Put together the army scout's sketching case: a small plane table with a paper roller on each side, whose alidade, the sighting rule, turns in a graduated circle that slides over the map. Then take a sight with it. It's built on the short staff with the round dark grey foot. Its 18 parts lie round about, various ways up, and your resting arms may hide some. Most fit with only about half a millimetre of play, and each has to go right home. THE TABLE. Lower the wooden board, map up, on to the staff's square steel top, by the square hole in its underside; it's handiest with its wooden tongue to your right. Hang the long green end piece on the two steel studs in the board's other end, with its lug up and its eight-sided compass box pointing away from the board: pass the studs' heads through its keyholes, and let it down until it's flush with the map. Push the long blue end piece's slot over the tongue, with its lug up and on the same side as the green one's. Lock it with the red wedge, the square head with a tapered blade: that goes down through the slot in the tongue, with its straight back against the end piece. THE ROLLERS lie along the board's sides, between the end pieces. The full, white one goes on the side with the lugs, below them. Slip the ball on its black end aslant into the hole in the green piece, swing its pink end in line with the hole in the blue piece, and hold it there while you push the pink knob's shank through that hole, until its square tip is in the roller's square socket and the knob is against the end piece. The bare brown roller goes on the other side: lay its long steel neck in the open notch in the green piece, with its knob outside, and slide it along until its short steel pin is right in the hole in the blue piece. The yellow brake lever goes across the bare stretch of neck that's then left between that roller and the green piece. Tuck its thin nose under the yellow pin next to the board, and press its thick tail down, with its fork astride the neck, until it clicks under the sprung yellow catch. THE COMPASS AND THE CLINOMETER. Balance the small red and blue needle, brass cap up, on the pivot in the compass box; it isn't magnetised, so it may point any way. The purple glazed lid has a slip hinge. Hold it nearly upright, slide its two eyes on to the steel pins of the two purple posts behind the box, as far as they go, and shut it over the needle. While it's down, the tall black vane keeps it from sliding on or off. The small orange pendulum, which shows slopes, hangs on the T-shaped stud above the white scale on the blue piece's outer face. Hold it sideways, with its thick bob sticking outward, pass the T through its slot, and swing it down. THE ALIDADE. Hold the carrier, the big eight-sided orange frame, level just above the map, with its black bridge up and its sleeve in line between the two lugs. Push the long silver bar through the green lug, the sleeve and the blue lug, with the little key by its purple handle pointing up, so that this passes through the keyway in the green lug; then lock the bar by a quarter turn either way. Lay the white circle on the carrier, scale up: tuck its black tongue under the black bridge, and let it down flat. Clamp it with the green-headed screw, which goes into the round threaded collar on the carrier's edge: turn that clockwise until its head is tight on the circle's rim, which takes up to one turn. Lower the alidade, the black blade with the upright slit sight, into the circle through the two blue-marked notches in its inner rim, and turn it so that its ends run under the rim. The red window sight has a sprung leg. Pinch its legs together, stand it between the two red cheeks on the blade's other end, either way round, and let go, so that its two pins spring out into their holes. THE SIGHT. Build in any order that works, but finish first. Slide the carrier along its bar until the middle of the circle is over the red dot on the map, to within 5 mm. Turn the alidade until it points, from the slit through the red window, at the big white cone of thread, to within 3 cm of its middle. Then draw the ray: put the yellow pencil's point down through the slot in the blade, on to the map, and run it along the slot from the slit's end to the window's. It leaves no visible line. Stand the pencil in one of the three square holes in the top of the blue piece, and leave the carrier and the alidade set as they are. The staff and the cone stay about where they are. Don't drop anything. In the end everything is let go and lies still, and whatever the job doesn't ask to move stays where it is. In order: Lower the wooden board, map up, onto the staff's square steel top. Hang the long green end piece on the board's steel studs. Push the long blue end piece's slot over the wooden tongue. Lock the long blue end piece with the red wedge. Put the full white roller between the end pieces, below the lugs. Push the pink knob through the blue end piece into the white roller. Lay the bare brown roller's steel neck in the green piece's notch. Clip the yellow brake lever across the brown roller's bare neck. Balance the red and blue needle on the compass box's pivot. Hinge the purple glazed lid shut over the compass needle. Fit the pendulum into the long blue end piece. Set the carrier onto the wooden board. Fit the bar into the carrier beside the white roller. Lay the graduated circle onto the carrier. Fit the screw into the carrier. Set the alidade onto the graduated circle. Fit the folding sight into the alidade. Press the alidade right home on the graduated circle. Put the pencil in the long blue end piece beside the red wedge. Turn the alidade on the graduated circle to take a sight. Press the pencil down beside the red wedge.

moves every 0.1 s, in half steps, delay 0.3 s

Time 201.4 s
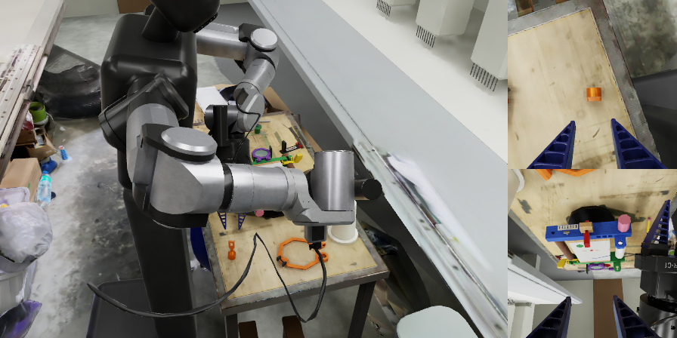C538 R524665442488571570402501482039e475597371 L486705449499587450400500503034e505625542

L498520489500504500500
L497538479
L498540482
L498532484500502500500
L500524486
L500520488
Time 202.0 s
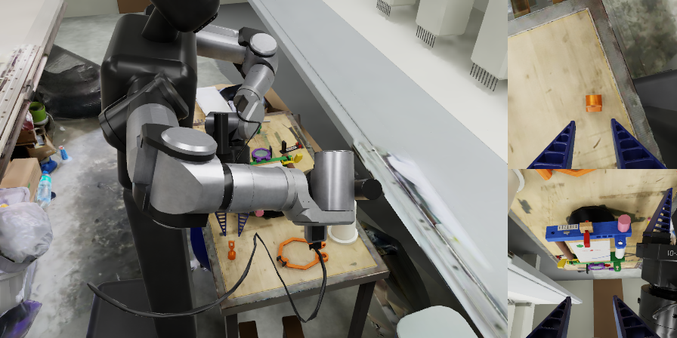C538 R524665442488571570402501482039e475597371 L486710446498587450400500505034e504627539

L501512496
L500504500
hold
hold
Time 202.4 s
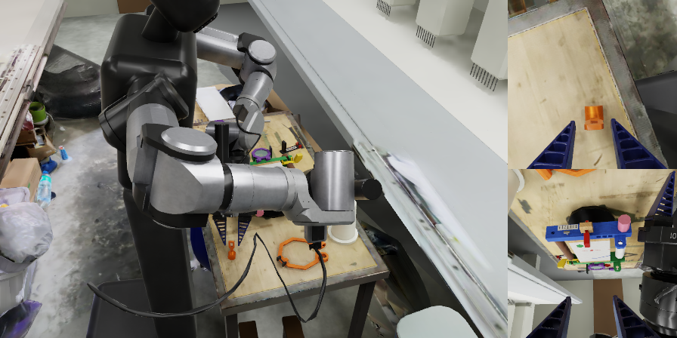C538 R524665442488571570402501482039e475597371 L486714444497587450400500506034e503630537

L500500500500500500465
L500500500500500500465
L500500500500500500481
L500500500500500500485
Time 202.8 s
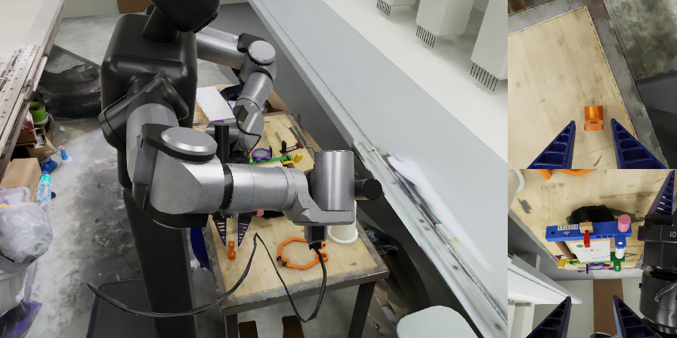C538 R524665442488571570402501482039e475597371 L486714444497587450400500506019e503630537

L500500500500500500485
L500500500500500500485
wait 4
L500472500
L502444501
L518422516497498501490
L531418537496496499490
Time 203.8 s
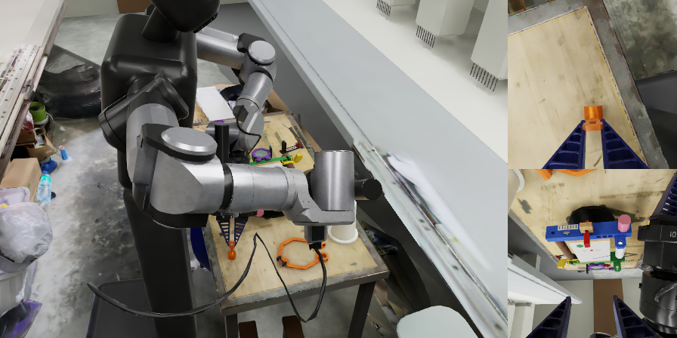C538 R524665442488571570402501482039e475597371 L486714444497587450400500506016e503629537

L542418549495494497490
L541418551494494498490e502466578
L543420552494494498490e495470580
L541422551493494500490
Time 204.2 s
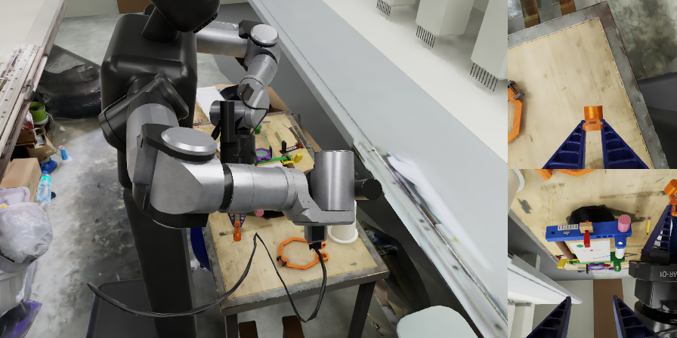C538 R524665442488571570402501482039e475597371 L490699449498586449400500503016e505621545

R497488522498500499500 L543422552493494500490
R495476544496502499500 L545420551494494498490
R494460568495502497500 L543420552494494498490
R492452578493502496500 L543420552494494498490
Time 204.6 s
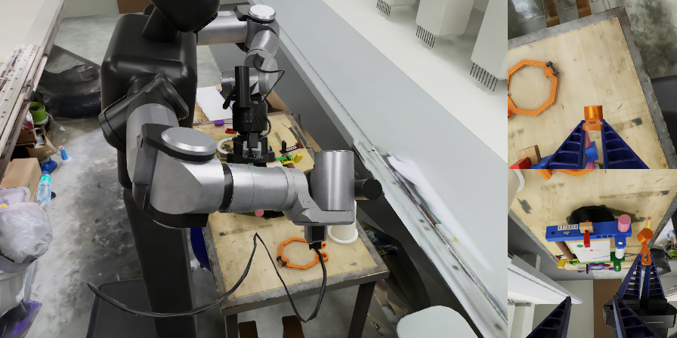C538 R524665443488571569402501483039e475596371 L500683460501584445400500498016e505613561

R489448586492500497500 L544420553494494498490e471480560
R490450589492498497500 L547420552494492498490e471486552
R490452584493498496500 L547424549494492498490
R492452578494500494500 L545428548494492498490
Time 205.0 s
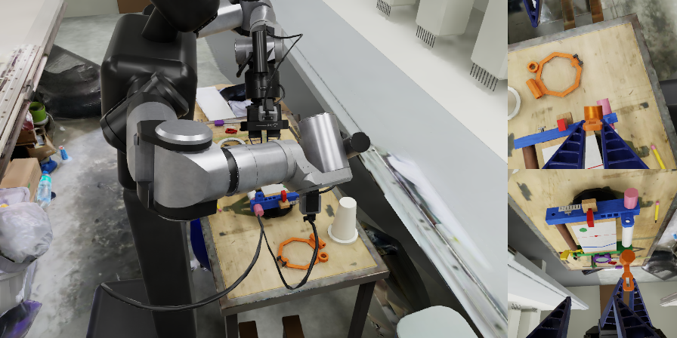C538 R523656458491575565401499487039e477594373 L510664473504581441400501494016e499604576

R493462562 L536444540496494499490
R493470548497498498500 L528456530
R496486524 L515478514
R496496509 L507492504
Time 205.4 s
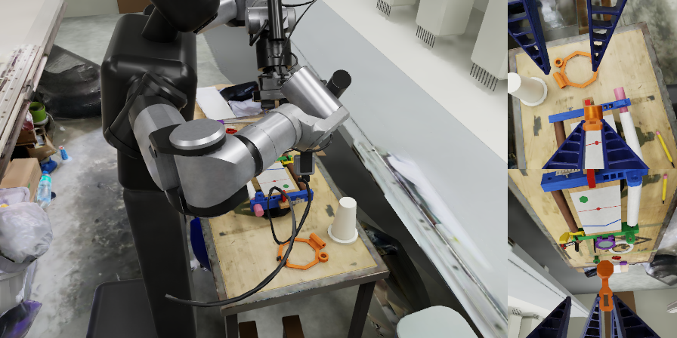C538 R522648472493578562401500488039e484596375 L517651481507579439401501490016e494600584

hold
hold
hold
R498518513497500498500
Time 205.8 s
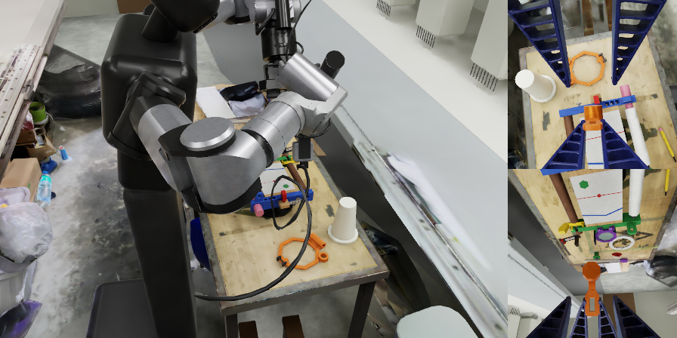C538 R521646477493579561401501488039e488597378 L520647484508578438401501489016e493599586

R497536527
R492536526498500499500
R494528520
R496522517
R497518515
R497510508
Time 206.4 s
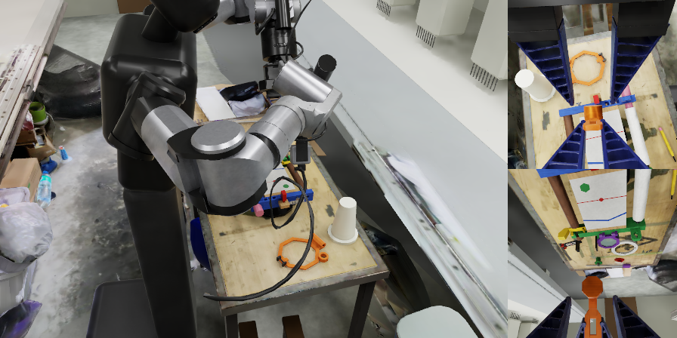C538 R521652481495580560401502489039e490599379 L520647484507578438401501489016e492599586

R498502503
hold
hold
R500500500498500499461
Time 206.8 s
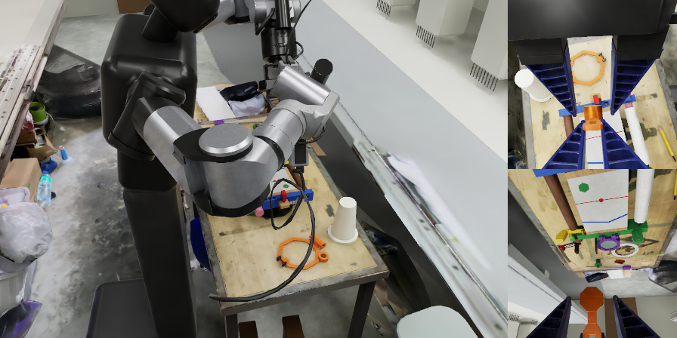C538 R520655483495580560401502489039e492601380 L520647484507578438401501489016e492599586

R500500500498500499461
R497500501500498500476
R499502502500498500481
R499502502499500502481
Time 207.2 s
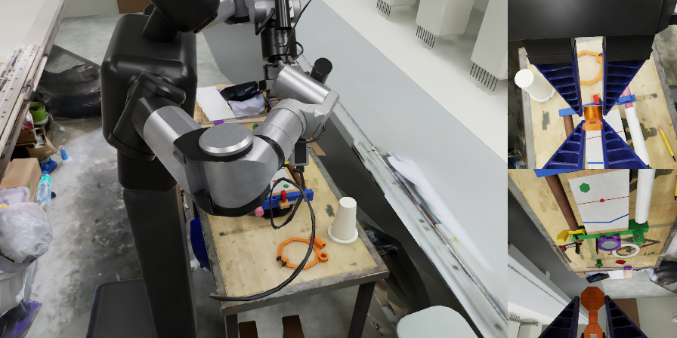C538 R521655483495580559401502489022e492601380 L520647484507578438401501489016e492599586

R500500500500500500481
hold
hold
hold
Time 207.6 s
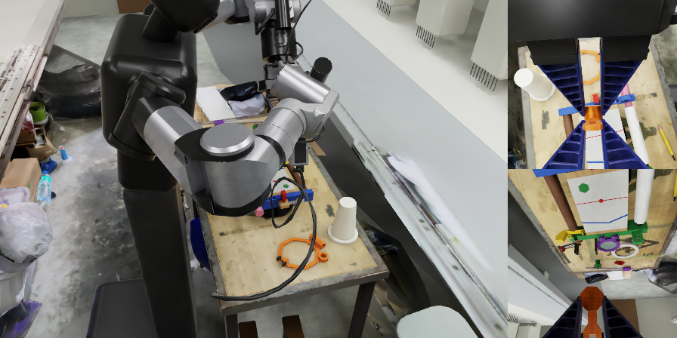C538 R520655483495581559401502488019e493601381 L520647484507579439401501489016e492599586

hold
L501498498500498500514
L501498498500498500510
L500500500500500500506
hold
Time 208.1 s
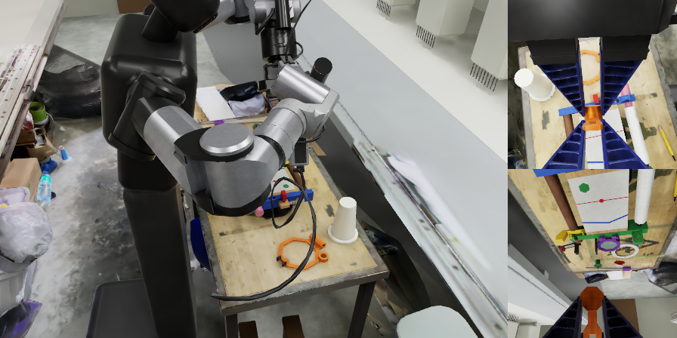C538 R520655483495581559401502488019e492601381 L520647484508578438401500488017e492599586

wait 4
L500494507
L498484513
L497472522
L498464529
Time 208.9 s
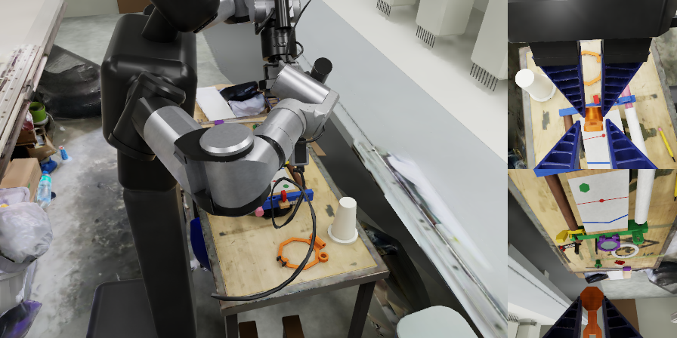C538 R520655483495581559401502488019e492601381 L520647484508578438401501488025e492599586

L498462529
L498462529
L501476517
L504492505
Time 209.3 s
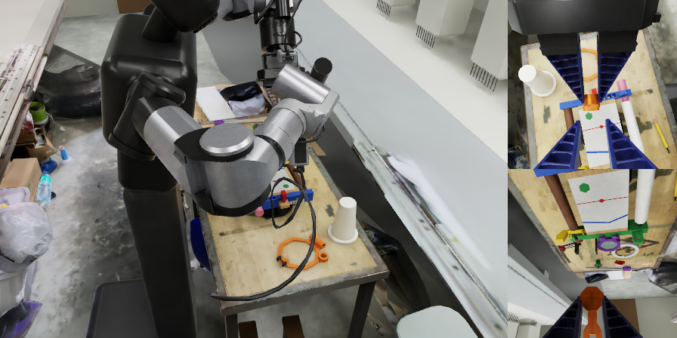C538 R520655483495581559401502488019e492601381 L519641489507578438401500489025e490596589

hold
hold
R505512496509488494490 L497528508503498499540
R512524493520476487490 L493558514504496501540
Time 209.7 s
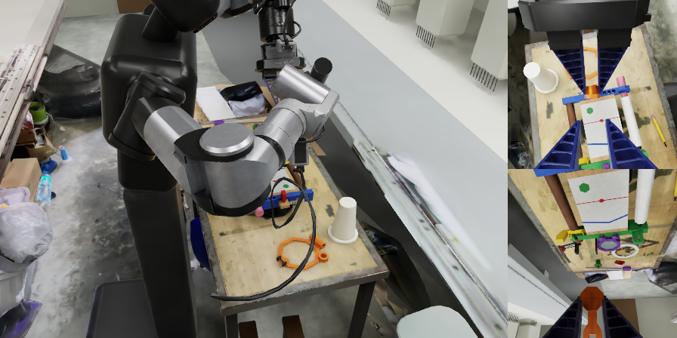C538 R520655483495581559401502488019e492601380 L519637492508578438401501488025e487595591

R520538487528472483490 L485590523507494504540
R523544486534466477490 L484604525508492503540
R526548486536470474490 L480610527508492503532
R530548484537476472490 L478608526507492504515e489554517
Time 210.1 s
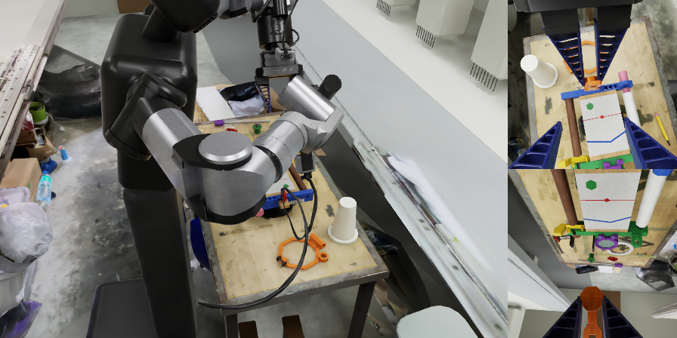C538 R521658482492574566404512475019e491605379 L518645494509580440401501486065e486597593

R528548483538482467490 L478608526508492505500e490560512
R527548484539488466490 L476608522507492504500
R525550483537494465490 L479604522507492504500
R528550483537498462490e462600525 L476602522506494506500
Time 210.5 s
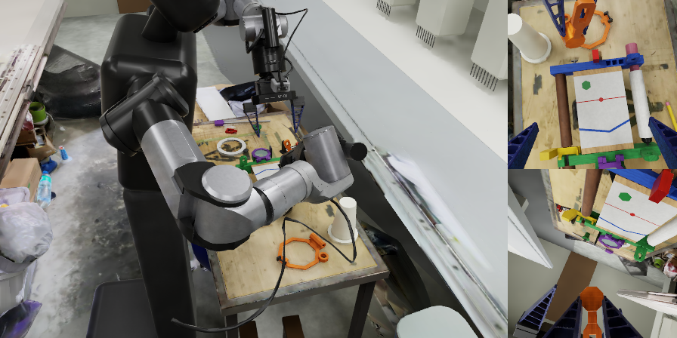C538 R526667480490556582419543461019e487621378 L516667500513583446402502480102e483606597

R529550481533506460490e453594529 L482580517504494505500
R529550481531514460490 L484562513504494505500
R526548481526520460490 L493530503
R525548483523524460490 L496510499e496516499
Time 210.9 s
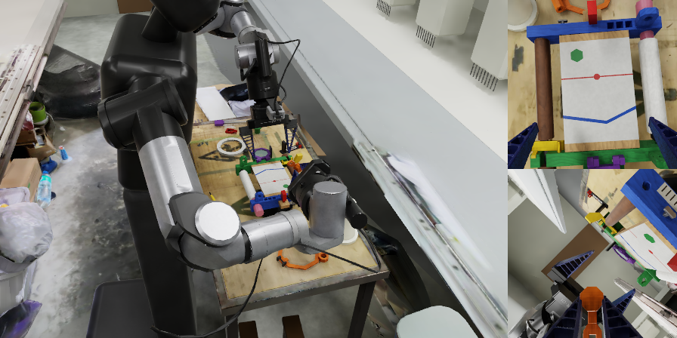C538 R532678477500530596443578476019e478642383 L512690506513586451403500474102e481616598

R526548481516528460490 Le496512502
R526548481512532460490
R525546483504536462490
R524546482499538466490
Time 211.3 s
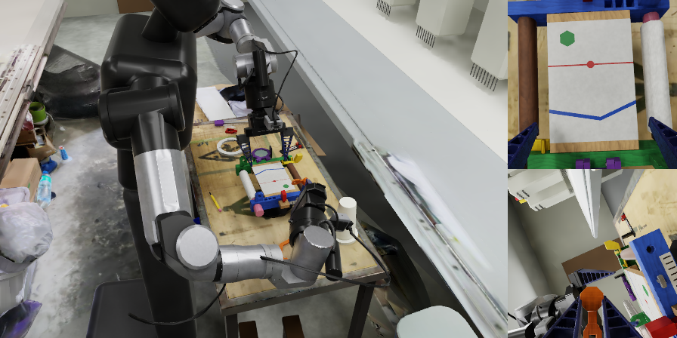C538 R536686474518512598466594495019e469655389 L511694506513587452404500473102e480619598

R514540493498532470490
R509540504498526477490
R501532517499514490490
R494526527
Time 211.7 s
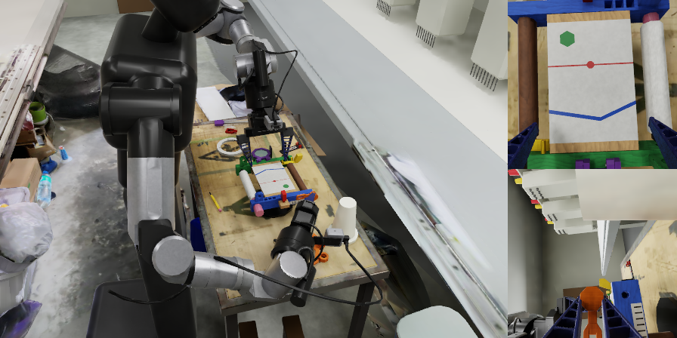C538 R542696471546499589498600502019e457665398 L512694506513587452404500473102e480620598

R495514518
R497506508
hold
hold
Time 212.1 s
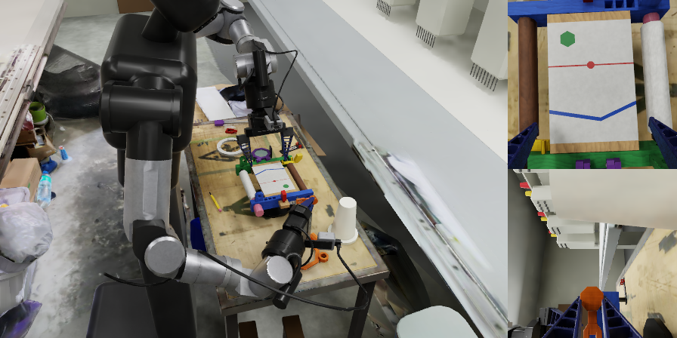C538 R541700475552497586503600502019e453669404 L512694506513587452404500473102e480620598

L503514492
L505530484
L501532484
L502526487
L502520489
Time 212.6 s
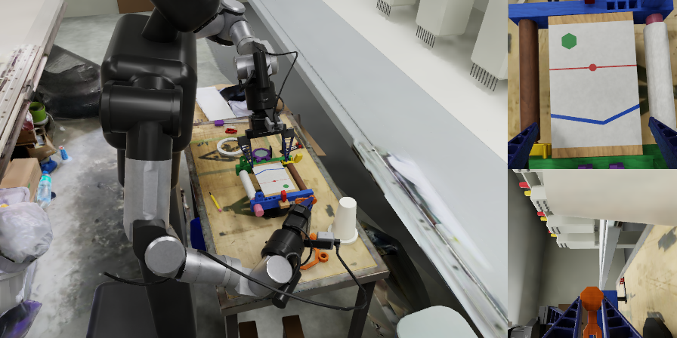C538 R541701475552497586502600502019e452669404 L512696505514587452404501473102e481621597

L501518491
L500510493
L499504497
hold
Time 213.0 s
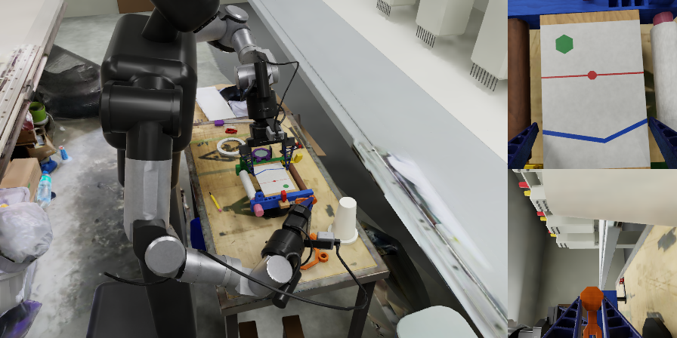C538 R541701475552497586502600502019e453669404 L513701502514587452404500473102e483625594

hold
hold
L498500499500500500460
L498500499500500500460
L500500500500500500460
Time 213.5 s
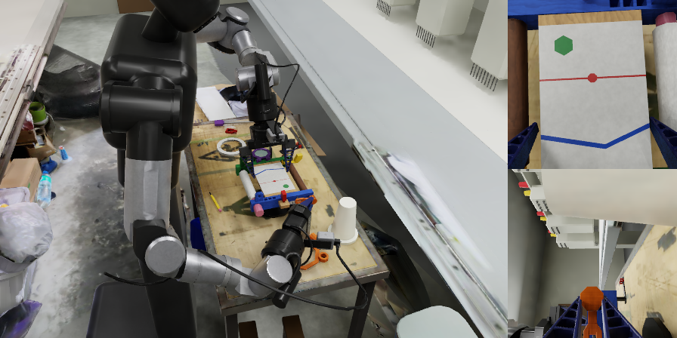C538 R541701475552497586502600502019e453669404 L513702502514587452404500473102e483626594

L500498500500500500460
L500498500500500500460
hold
hold
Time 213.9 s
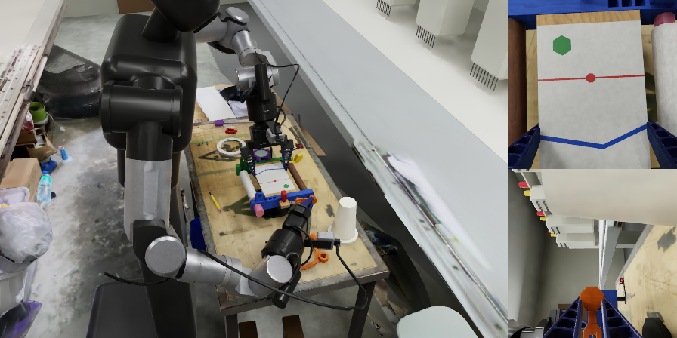C538 R541701475552497586502600502019e453669404 L513702502513587452404500473092e483626594

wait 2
R500502500
R501504503499500502490
R499504504
R498500506
R498498506
R498496506
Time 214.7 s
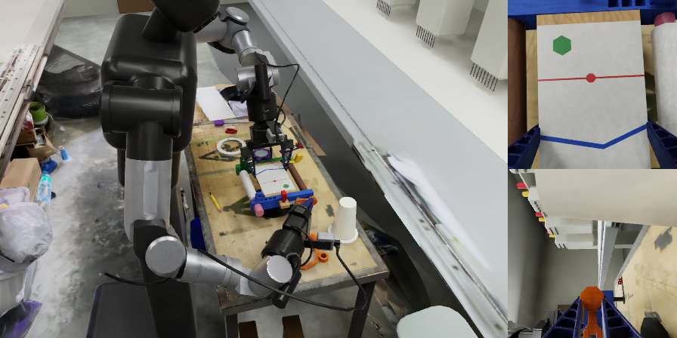C538 R541702475552498586501600501019e453669404 L513702502513587452404500473092e483626594

R498496503
hold
hold
hold
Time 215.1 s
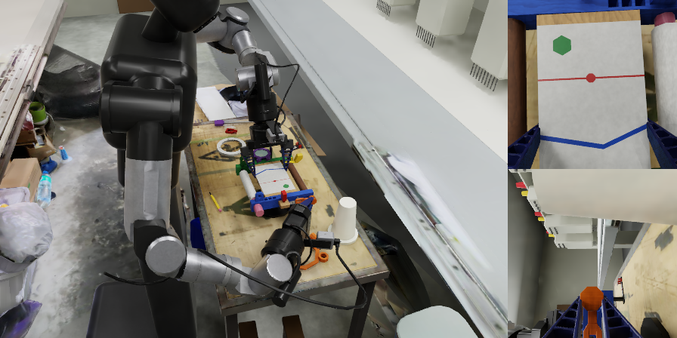C538 R541702476552498586502600501019e453669404 L513702502513587452404500473092e483626594

hold
R496500499
R496500502
R497500505
R498500506
R498500506
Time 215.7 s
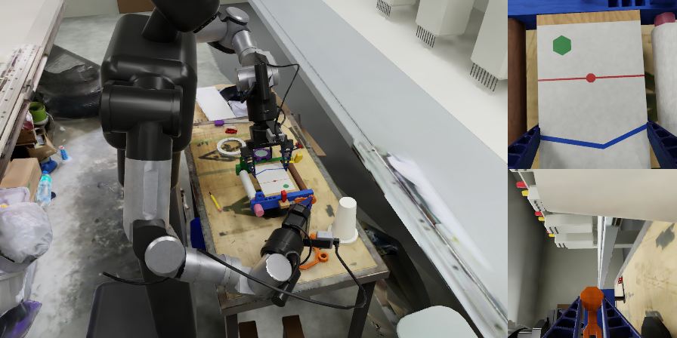C538 R541701476552498586502600501019e452669405 L513702502513587452404500473092e483626594

R498500506
R496500507
R495500508
R495500511
